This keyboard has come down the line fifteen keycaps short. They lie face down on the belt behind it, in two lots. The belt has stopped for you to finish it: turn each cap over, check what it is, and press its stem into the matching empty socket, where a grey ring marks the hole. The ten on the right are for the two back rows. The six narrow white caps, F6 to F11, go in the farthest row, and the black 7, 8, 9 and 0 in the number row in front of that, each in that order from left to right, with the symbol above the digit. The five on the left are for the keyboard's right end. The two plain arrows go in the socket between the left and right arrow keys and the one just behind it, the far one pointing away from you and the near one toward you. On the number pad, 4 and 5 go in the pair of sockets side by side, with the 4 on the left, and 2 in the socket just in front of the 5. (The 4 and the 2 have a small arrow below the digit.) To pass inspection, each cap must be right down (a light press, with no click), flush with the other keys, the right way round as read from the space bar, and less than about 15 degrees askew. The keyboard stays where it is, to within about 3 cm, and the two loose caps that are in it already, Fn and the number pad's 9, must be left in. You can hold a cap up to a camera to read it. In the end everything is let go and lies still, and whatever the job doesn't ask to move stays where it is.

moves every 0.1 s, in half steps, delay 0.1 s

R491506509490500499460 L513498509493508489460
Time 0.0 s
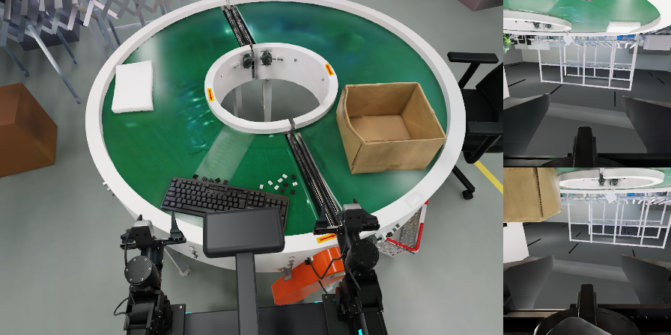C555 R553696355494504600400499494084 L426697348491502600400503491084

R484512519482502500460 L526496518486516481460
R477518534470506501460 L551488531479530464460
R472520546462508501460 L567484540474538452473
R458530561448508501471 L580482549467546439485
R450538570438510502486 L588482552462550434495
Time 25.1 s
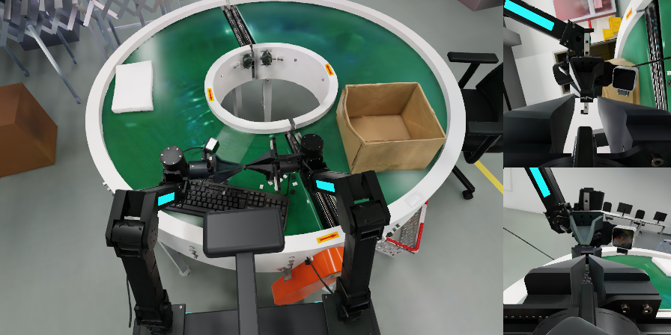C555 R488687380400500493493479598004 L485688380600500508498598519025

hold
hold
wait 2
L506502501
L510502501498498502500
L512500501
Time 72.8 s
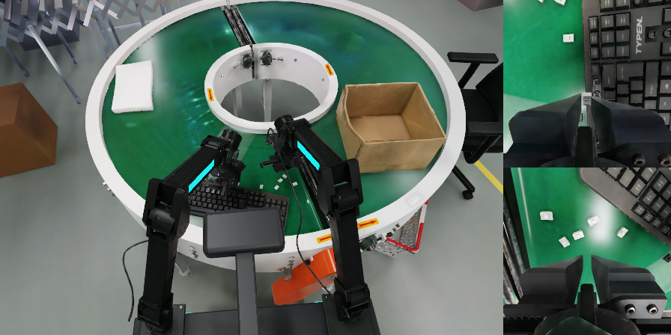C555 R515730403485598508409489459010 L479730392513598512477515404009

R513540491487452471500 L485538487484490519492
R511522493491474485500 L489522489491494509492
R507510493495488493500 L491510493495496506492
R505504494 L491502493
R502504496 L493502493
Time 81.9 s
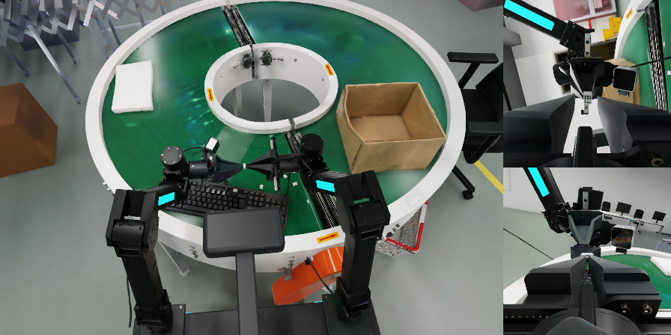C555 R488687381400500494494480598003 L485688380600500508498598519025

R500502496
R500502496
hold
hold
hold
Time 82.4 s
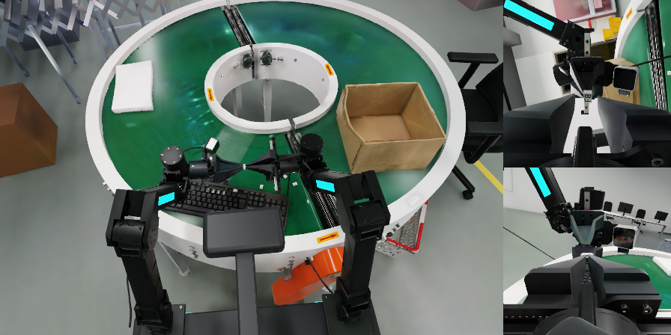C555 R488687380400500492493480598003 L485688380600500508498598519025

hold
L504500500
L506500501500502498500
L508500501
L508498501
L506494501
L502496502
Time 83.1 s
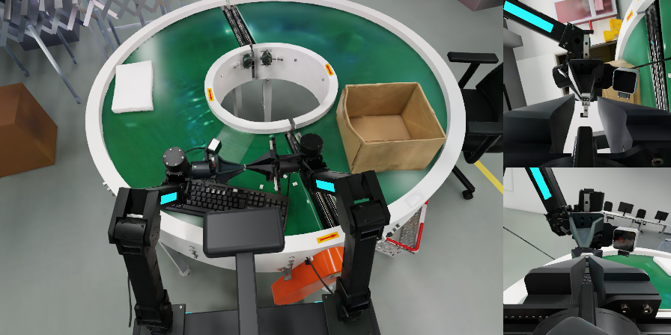C555 R488688380400500492492480598003 L487689380600500506499598519025

L500496504
L500496504
L500496504
L500496502
L500498502500498500476
L500498502500498500476
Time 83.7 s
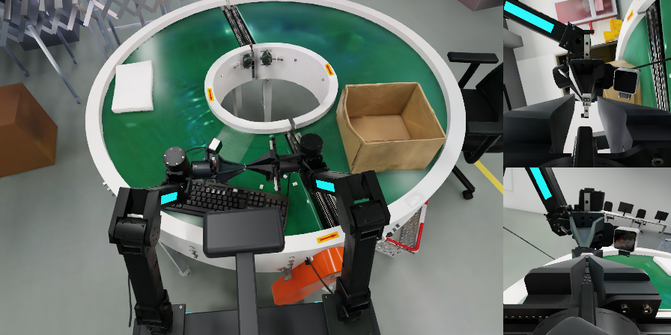C555 R488688380400500492492480598003 L487689380600499506499598519019

L500498502500498500488
L500498502500498500492
L500498502500500500492
L500498502500500500492
R500500500500500500514
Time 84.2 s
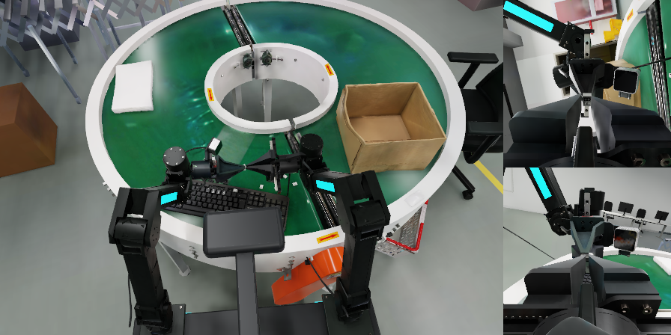C555 R488688380400500492492480598003 L487689380600500506499598519009

R500500500500500500507
hold
hold
hold
hold
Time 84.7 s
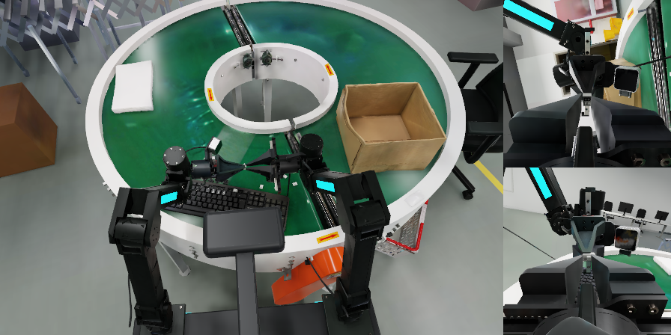C555 R488688380400500492492480598010 L487689380600499507499598519009

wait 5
R516504503506504501500 L490504499496496500492
R532506505510506499500 L482508502492494501492
R541518514533518491500 L475520506478484504492
R541528516554528483500 L471530511465474509492
R538548521569530466500 L470544519453464514492
R540558528578528453500 L470554523446458519492
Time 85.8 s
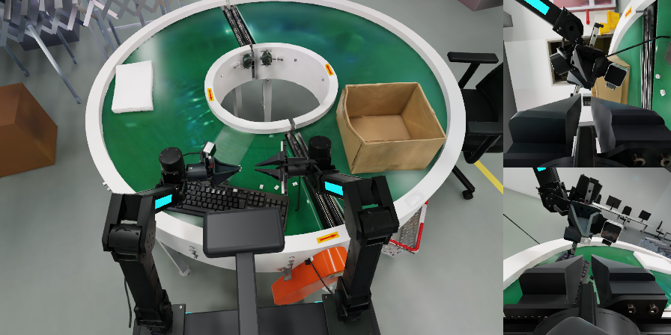C555 R495692382400507505502460592010 L483692381598505517495600502009

R538562527580516439500 L470562521444456525492
R536562527581506429500 L468564519443456529492
R532562523573490422500 L468564521445458531492
R530560521570480418500 L470562521447460533492
R529558517560466415500 L470562517446460537492
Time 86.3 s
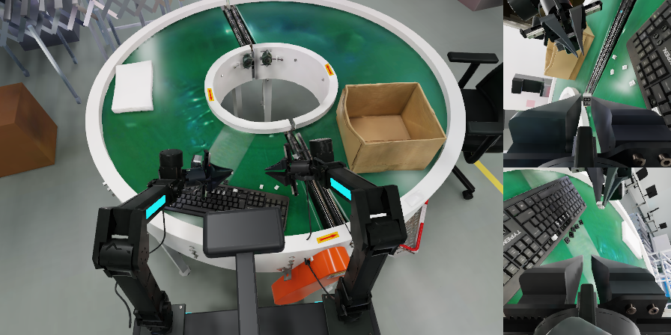C555 R503706388414545526475420555010 L476704387584537540482588456009

R529562517552458414500 L473562514444460539492
R529560515543446418500 L471566511446462543492
R529558513537438419500 L469572509446464545492
R527554510529430422500 L469572507445466549492
R525552508523426424500 L469570505447468552492
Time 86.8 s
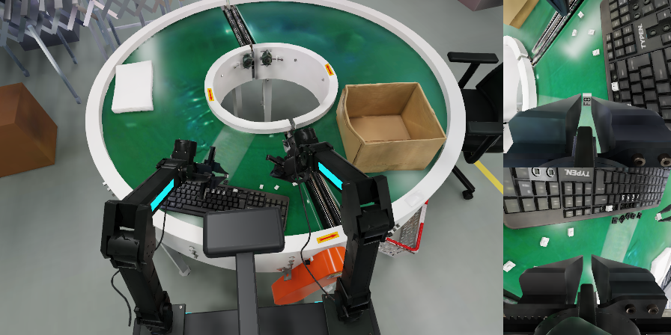C555 R508720392445581522418443505010 L471716391554576537476555420009

R524550504514420429500 L472568500449470554492
R524550504508416432500 L470570495449472554492
R522546502499414440500 L473562490455478550492
R520544498495416443500 L475554486460482547492
R516538495492432457500 L481544486473488532492
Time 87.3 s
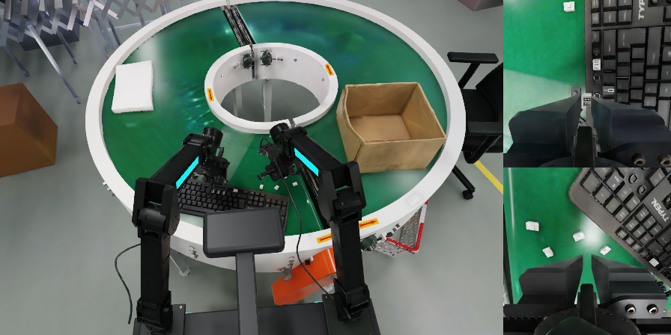C555 R512731395484598506417490445010 L467730394515598512479515403009

R512532495491448469500 L485540487484494519492
R510518497493472483500 L487524489491496509492
R506506497499488492500 L488512495497498506492
R504498500 L490506495
L490506495497498506492
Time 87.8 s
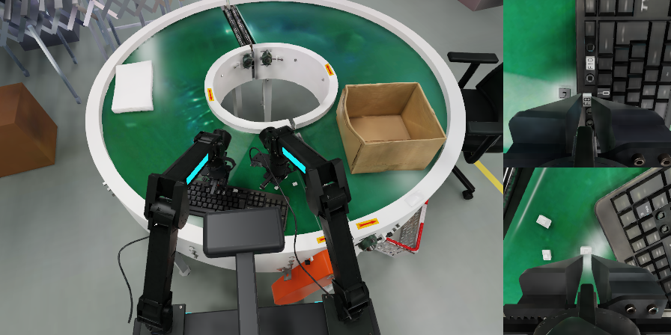C555 R514737394500600499435499424010 L467735393506600504481506402009

R500496502 L490504495497498506492
R500496502 L490502495
R500496500 L492504495
L496504496
L498502498
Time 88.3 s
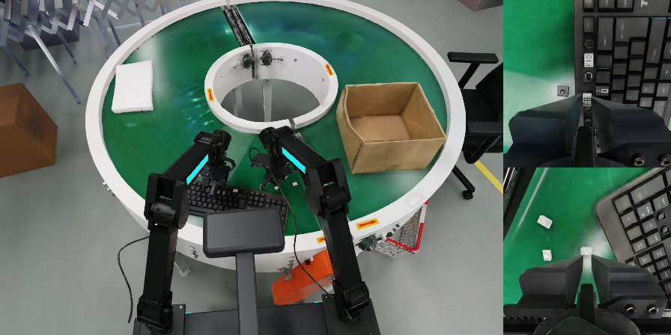C555 R514737394500600500435500424010 L466735393505600504481505402009

hold
hold
hold
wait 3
R500508500 L500506500
R500514500 L500510500
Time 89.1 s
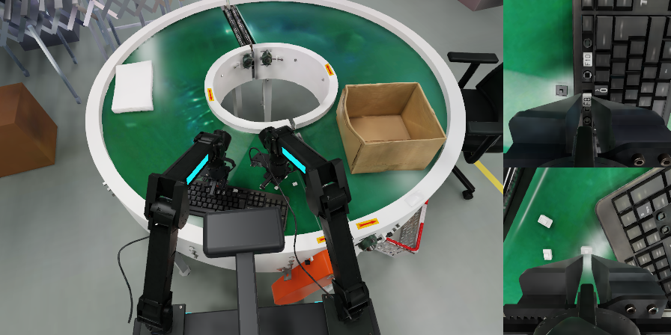C555 R514737394500600500435500424010 L466736393504600503481504402009

R500518502 L500510502
R500520504 L500508502
R500518504 L500506500
R500516502 L500504500
R500516502 L500504500
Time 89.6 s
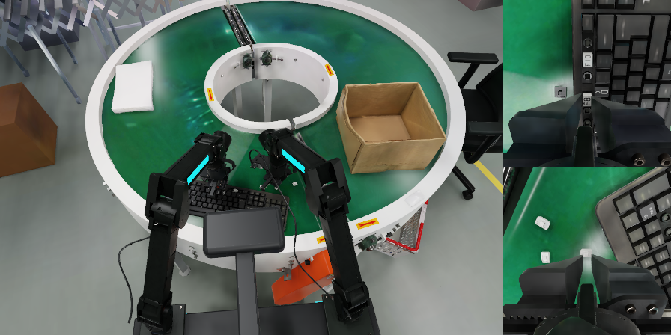C555 R514739394500600500435500424010 L466737393504600503481504402009

R500514502
R500516502 L500504500
R500514502 L500504500
R500514502
R502512500 L500506502
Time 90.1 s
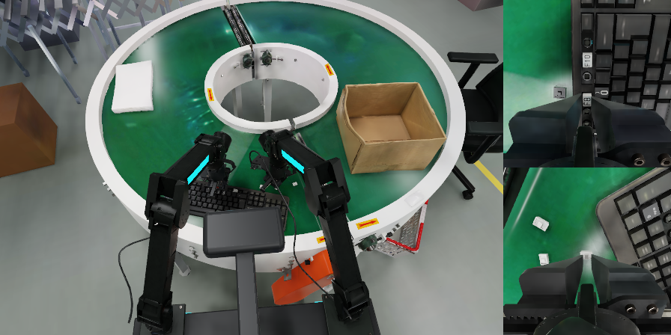C555 R514741394500600500435500424010 L466738393504600503481504402009

R502510500 L500508500
R500508502 L500506500
R500506504
R500506502
R500506502
R500504502
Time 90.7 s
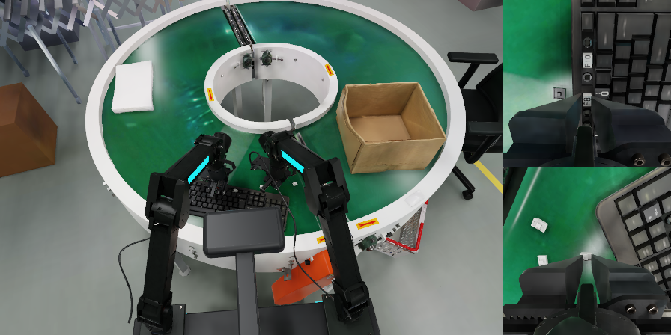C555 R514741394500600500435500424010 L466739393504600504481504402009

hold
hold
hold
hold
R502502500498500500490 L500502500500500500514
R502502500498500500490 L500502500500500500505
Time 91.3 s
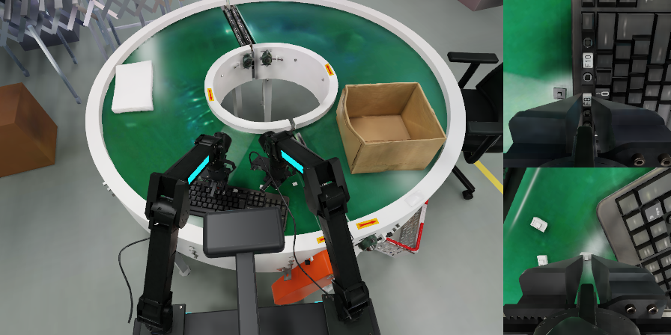C555 R514742395500600500435500424007 L466739393504600504481504402010

hold
hold
hold
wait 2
R500482498 L500496500
R500464498500500502498 L500492500
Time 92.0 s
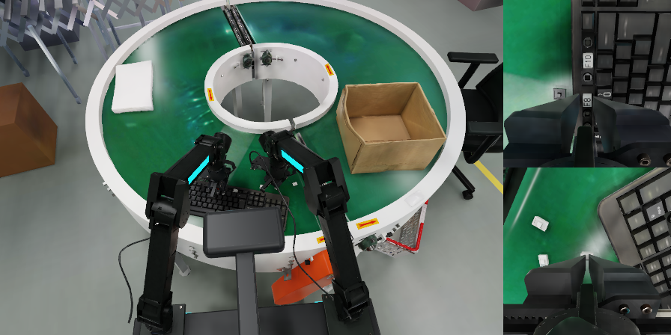C555 R514742395500600499435500424003 L466739393504600503481504402014

R492434495510508525498 L500488500
R482412494518516550498 L500484502
R466386493525520577498 L502470502507504493500
R455376488526520591498 L502456500513506485500
R444366477525514601498 L508434499533514463500
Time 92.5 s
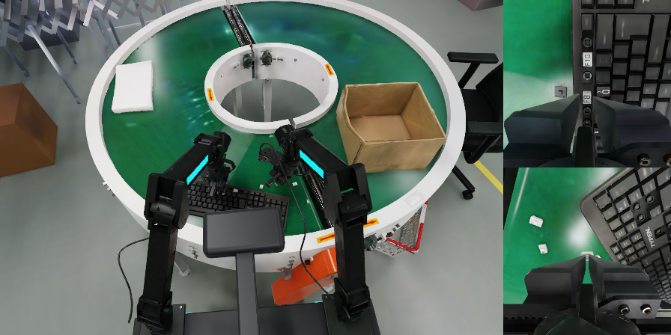C555 R513726390470595508431484430003 L465736392506600505481506402014

R438360474525508605498 L516422499551524446500
R437356466521498606497 L524408502566534438511
R437352462521492606497 L534402501572540434511
R443358461520486594497 L539400493576544434507
R449364461521482582497 L539396487578548437500
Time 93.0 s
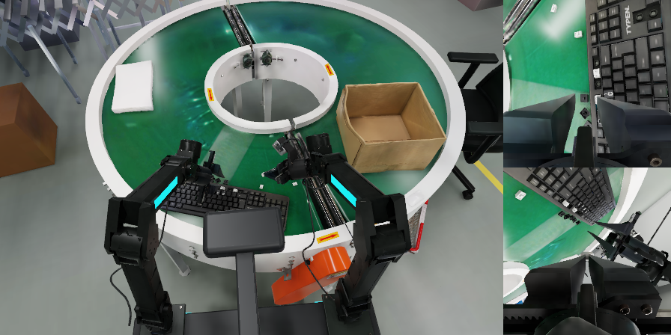C555 R501699381412544520456444429003 L468719388548580536477552418024

R459382464518482566497 L540390483582552441500
R463394465517482554497 L538388477583554445500
R469402465516482546497 L537390471583552451500
R471408465516482542497 L535392465582552455500
R475420466515484533498 L529408468569544466500
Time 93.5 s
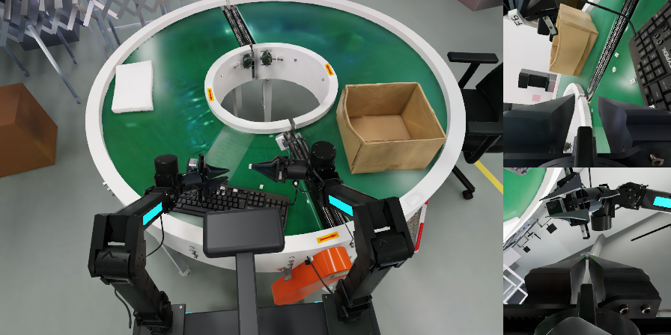C555 R492679374401498510493439421003 L475700383587524542489594467025

R481430466514488527498 L521426470556536475500
R490456477509492517498 L510454479533522487500
R497474488505498509497 L503476484516512495500
R498484496 L501490490506506499500
R498486496 L503492492504504500500
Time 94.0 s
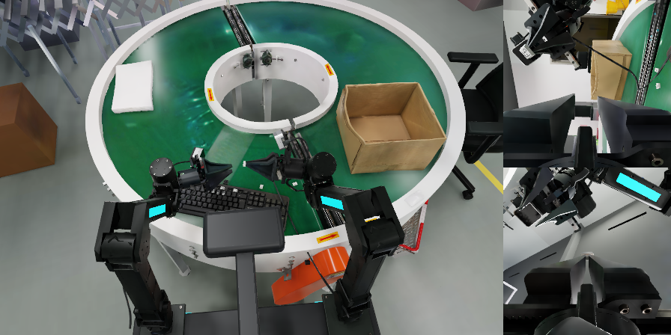C555 R489670370401484503507443418003 L478689380596501529501600496025

R498486496 L501494492506504501500
R498486496 L501494492506504501500
R500488496 L501494494506502501500
R500492498 L500496496
R500496500
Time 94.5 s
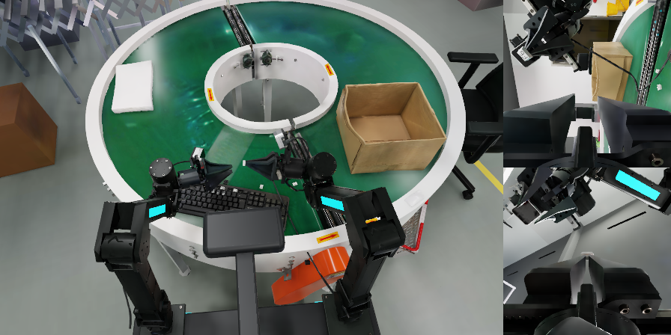C555 R489669370401483503507444418003 L478689379596500528501600497025

hold
hold
R501512506512498497497 L506500501500506500500
R503528514523498494497 L512500503500510500500
R506556527543496488497 L520500506500514500500
R507572535558494483497 L526500504498518500500
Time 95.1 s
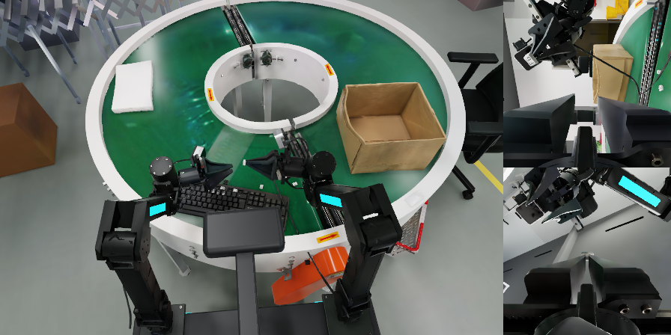C555 R489672372401485501506452413003 L479688380597500525500600499025

R507578537564494482497 L528500502498520500500
R503578534564492484497 L528502500498520500500
R494562524551494487497 L524502500496518500500
R487548513539494489497 L520502500496516502500
R490526503523496494497 L510500501498508502500
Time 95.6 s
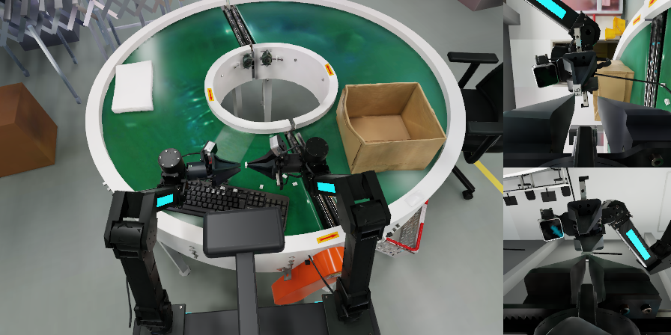C555 R489686380400498495506492400003 L484688380599500510500600499025

R496514500510496497497 L504504500
R500506498 L502504500
R500504498
R500504496
R500504496
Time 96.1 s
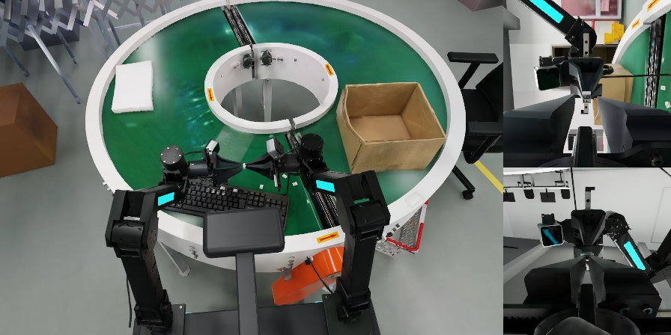C555 R488688381400500494506500400003 L485688380600500508500600499025

R500504496
hold
hold
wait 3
L504500500500500496500
L508500501503500494500
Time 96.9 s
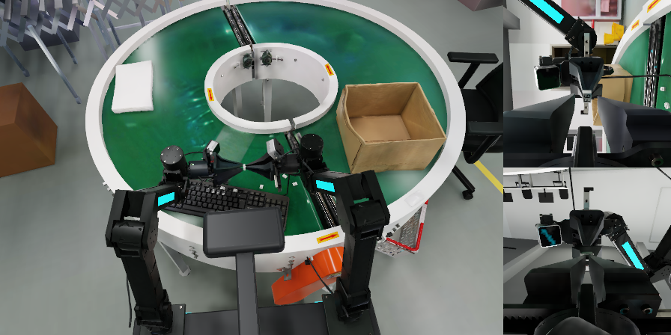C555 R488689381400500492508500400003 L485688380600500508500600498025

L508498499
L508498501
L504500502
hold
hold
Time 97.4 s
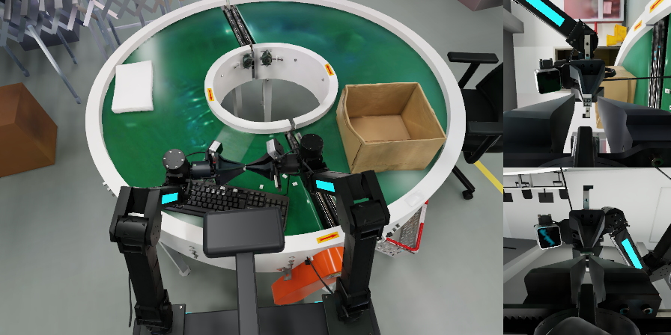C555 R488689381400500492508499400003 L487688380600498506502600500025

hold
hold
hold
L500500500500500500476
L500500500500500500476
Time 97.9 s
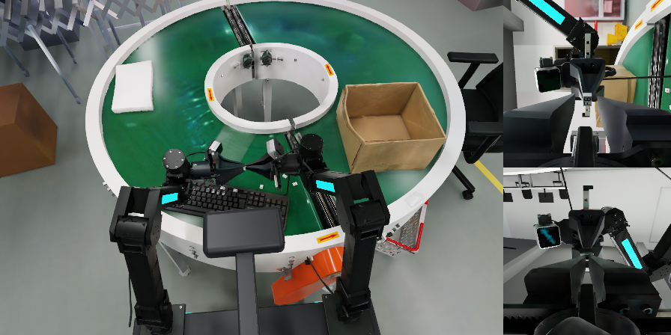C555 R488689381400500492508499400003 L487688380600498507502600500019

L500500500500500500488
L500500500500500500492
L500500500500500500492
L500500500500500500492
R500500500500500500514
R502500500500500500507
hold
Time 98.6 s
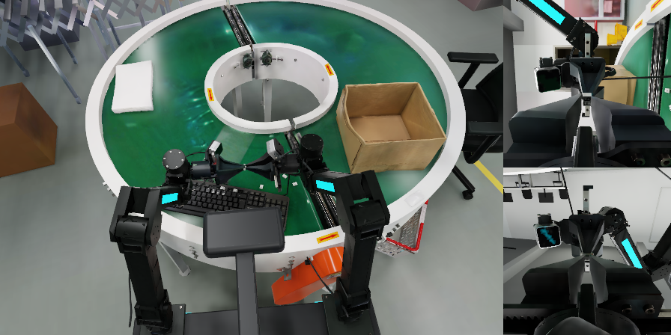C555 R488689381400500492508499400009 L487688380600498507502600499009

hold
hold
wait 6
R514502503498504500500 L486506503492494501492
R528506506496506498500 L471514505486488503492
R535526517487522487500 L456532516467470511492
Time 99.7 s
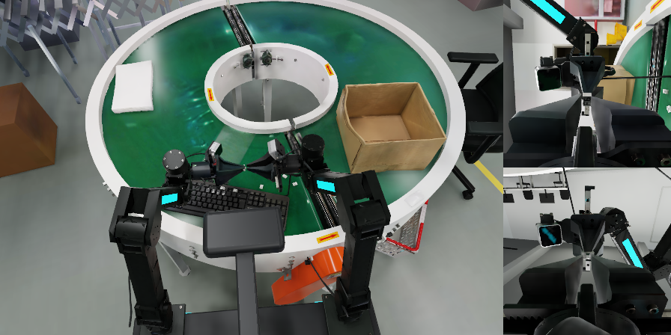C555 R490690381400500494506498400010 L486689380600499509502600496009

R534546523480538476500 L448546525452454518492
R525576534474548454500 L443564531437444531492
R520592542471550437500 L441578531432442538492
R517598536475540421500 L441584529431444548492
R515598531478528414500 L441582527433448554492
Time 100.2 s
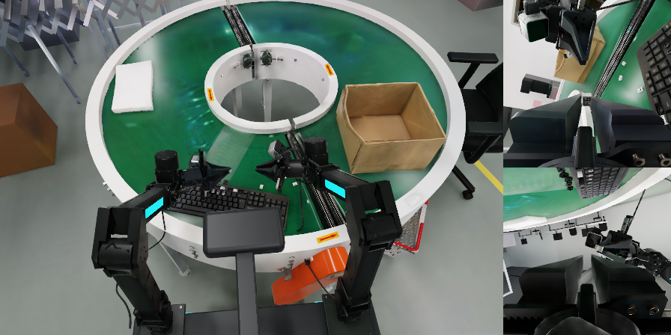C555 R496703388408532521473484405010 L474701387586530541492588453009

R516592526480514410500 L442582523432452560492
R516594520478504408500 L444584517432456564492
R517588514478492408500 L447590511432460570492
R519584510478484408500 L445590507431464574492
R520576502478476414500 L454586500435474571492
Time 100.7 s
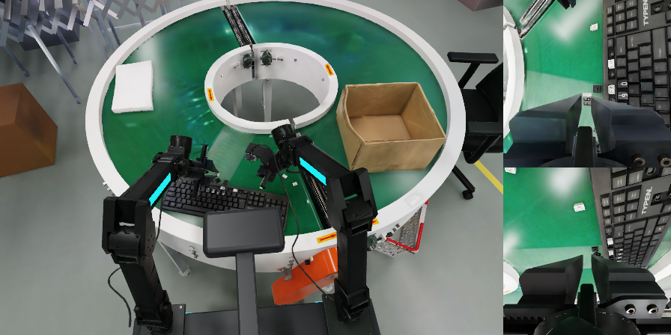C555 R497723395453587517460496408010 L462720395541584535481545413009

R520570498479472420500 L459582492440478569492
R519554492483476440500 L471566485456486548492
R515542489486482459500 L480552482471492530492
R511520493492492479500 L487524487487496513492
R506506497497496490500 L491508493493496507492
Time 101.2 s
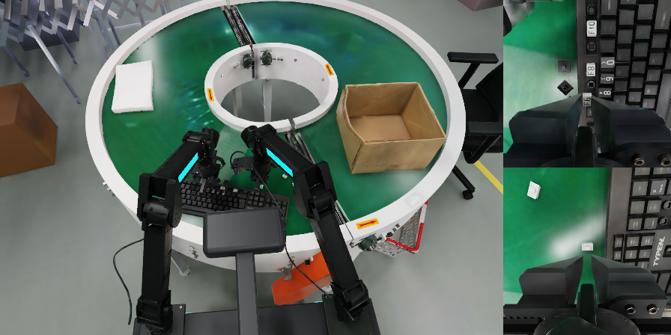C555 R500736396498600500476500403010 L457736395503600506480507402009

L495498493
L495500493
R500504498 L495502493
R498504498 L495500493
L496500496
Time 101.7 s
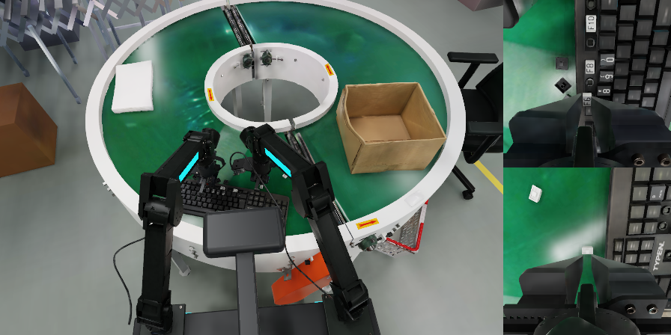C555 R500736396500600500477500403010 L456736395501600505482505402009

hold
hold
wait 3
R500506500 L500504500
R500514500 L500508500
R500520502 L500510500
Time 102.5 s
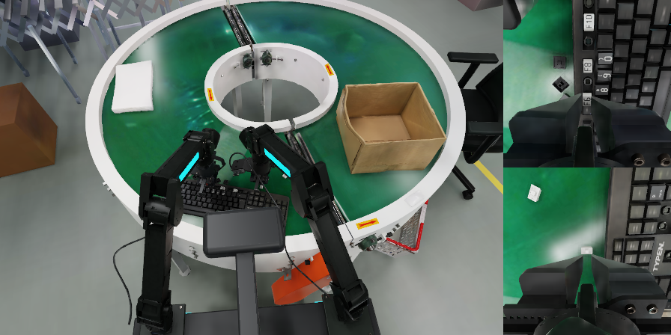C555 R500737396501600500477500403010 L456736395500600504482504402009

R500520502 L500510500
R500512502 L500506500
R500508502 L500504500
R500508502 L500504500
R502510500 L500504500
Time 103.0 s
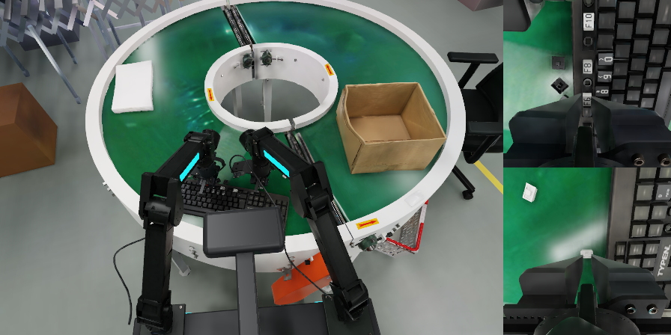C555 R500740396501600500477500403010 L456737395500600504482504402009

R502512500 L500504500
R500508502
R500506504 L502504500
R500506502 L500506500
R500504502 L500508500
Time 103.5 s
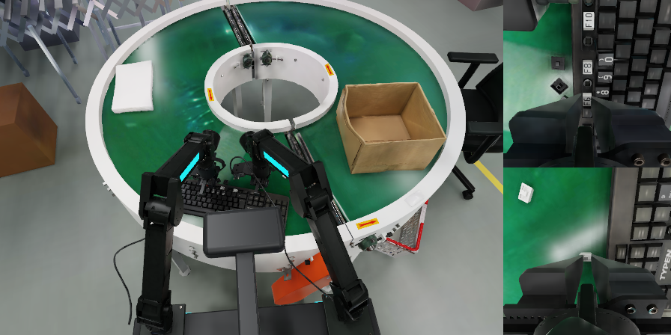C555 R500742395501600499477499403010 L456738395500600504482504402009

L500506500
hold
hold
hold
R500502502500500502490 L500502500500500500514
R500502502500500502490 L500502500500500500505
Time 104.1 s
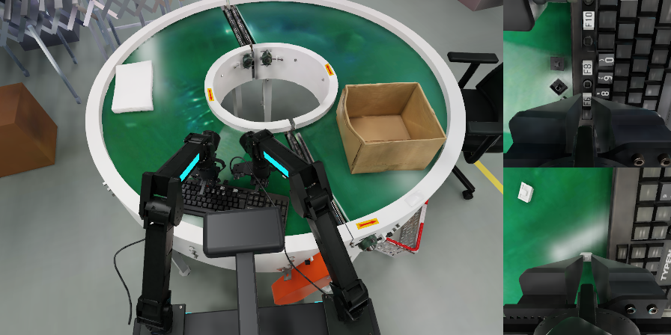C555 R500742396501600500477500403007 L456739395500600504482504402010

hold
hold
hold
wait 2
R500482500 L500496500
R500466498 L500492502
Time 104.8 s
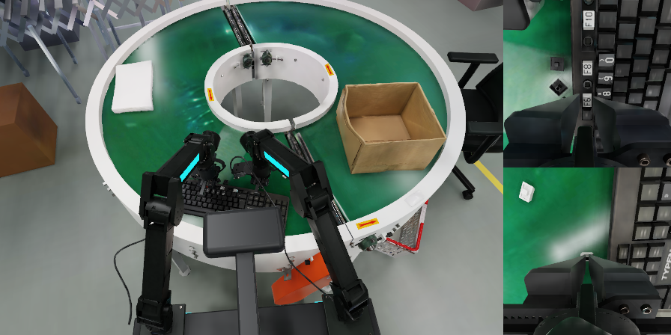C555 R500742396500600500477500403003 L456739395500600504482504402014

R497438494506508523497 L500488502
R493416489512516547497 L500486502
R483388490520522574497 L502472500507504493500
R475376490522524588497 L504458500515508485500
R466370479519518598497 L514430499535518463500
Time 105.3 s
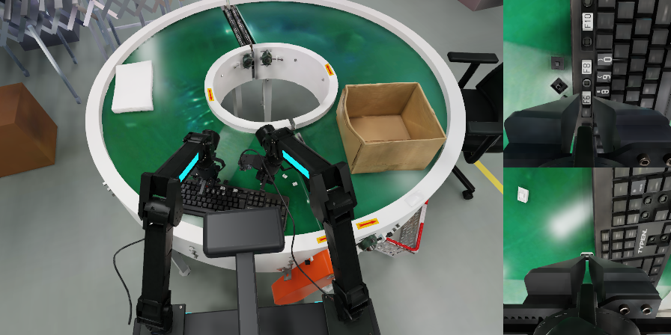C555 R501727392470595506468496405003 L456736394502600505481505402014

R464364473517512602497 L522414500553526446500
R465358465515502602497 L536402497566534436511
R465354461515496602497 L549398496574540432511
R468358459516490594497 L557396489578548435507
R472362457516486586497 L558392485580552437500
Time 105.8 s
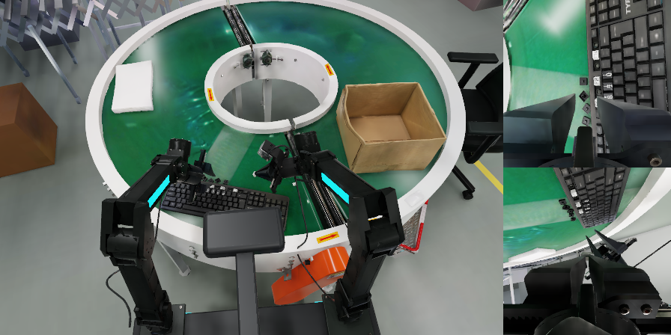C555 R495700382413546517471479407003 L460719389546580538477552418024

R477376462516486570497 L560390479582554439500
R483388466515486558497 L559386473583556443500
R487400469512486547497 L557388469583556449500
R487406465512486541497 L553392465580554455500
R489420469509488533497 L541412466567546466500
